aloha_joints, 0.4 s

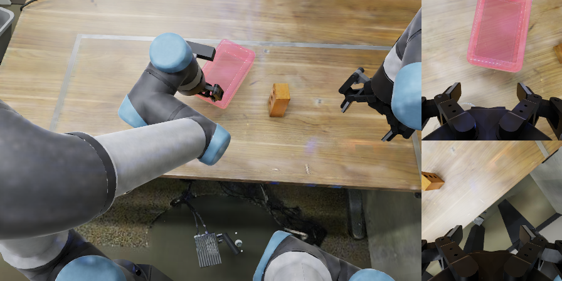R joints -204 -115 117 -89 -91 18, 323 -249 302, -5 1 -100, -66 -75 3, 85. L joints -213 -80 130 -159 -88 -17, 499 91 104, 29 -16 -94, -29 -95 7, 85. Camera -11 48 896, 42 0 -91, 4 -100 2
[-3.723, -1.397, 2.261, -2.773, -1.541, -0.294, 1.00, -3.555, -2.016, 2.044, -1.546, -1.582, 0.315, 1.00]

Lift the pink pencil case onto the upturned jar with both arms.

[-3.737, -1.383, 2.236, -2.736, -1.526, -0.131, 1.00, -3.555, -2.016, 2.044, -1.546, -1.582, 0.315, 1.00]
